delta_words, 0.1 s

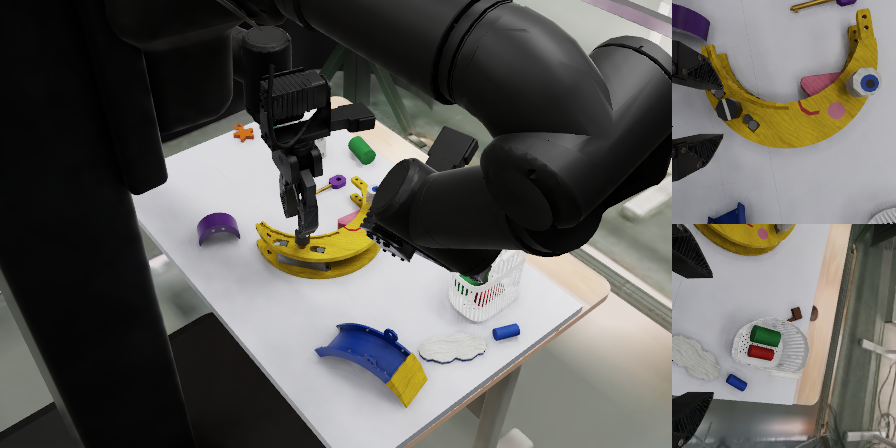R 165 722 706, 34 82 46, 80 1 -60, 108. L -58 783 853, 0 100 -1, 46 -1 -89, 49. Camera 898, 0 68 73, 100 0 0

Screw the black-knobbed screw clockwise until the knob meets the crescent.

R right 0 L right 1 down 1 away 4 tipaway 1 cw 1 open 1
